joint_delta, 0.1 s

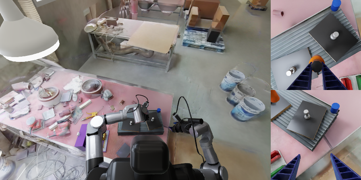R joints -13 -56 -19 -122 -76 87 -101, 398 -294 250, 52 39 -76, 60 -80 0, 61. L joints -99 36 -71 -89 72 72 39, 476 -57 258, 43 -24 -87, -49 -87 0, 20. Camera -73 43 1234, 66 -3 -75, -2 -100 2

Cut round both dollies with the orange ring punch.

R500500500500500500500501 L503441529603510487610486
